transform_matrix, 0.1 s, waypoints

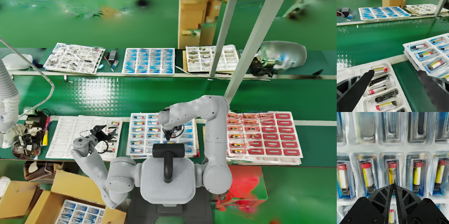R 323 4 100, 0 0 -100, -100 4 0, 5. L 355 395 148, 73 -34 -59, -38 -92 6, 82. Camera -145 -16 1280, 48 2 -88, 1 -100 -2
right matrix: -0.036 -0.999 0.002 0.323 -0.999 0.036 0.001 0.004 -0.001 -0.002 -1.000 0.100; gripper: 0.005
left matrix: 0.563 -0.380 0.734 0.355 -0.183 -0.923 -0.338 0.395 0.806 0.056 -0.589 0.148; gripper: 0.082

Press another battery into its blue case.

right matrix: -0.033 -0.999 0.000 0.325 -0.999 0.033 -0.002 0.003 0.002 0.000 -1.000 0.085
